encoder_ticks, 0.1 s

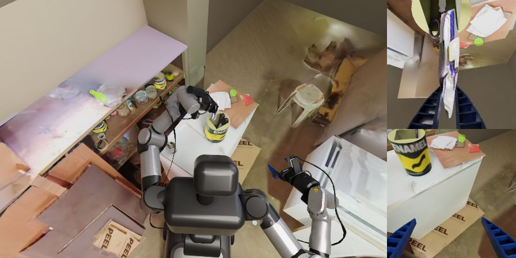R joints 62 -47 -69 -129 57 -58 43, 233 -418 220, 74 30 -60, 38 -93 0, 102. L joints -95 35 -31 -75 75 83 -93, 519 -67 365, 43 -55 -72, 80 60 2, 19. Camera -125 40 1245, 48 2 -88, 3 -100 0
2753,1513,1265,575,2697,1385,2533,102,968,2443,1696,1195,2896,2997,992,19

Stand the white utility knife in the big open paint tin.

2753,1513,1265,575,2697,1385,2533,102,962,2413,1691,1211,2884,2976,967,0
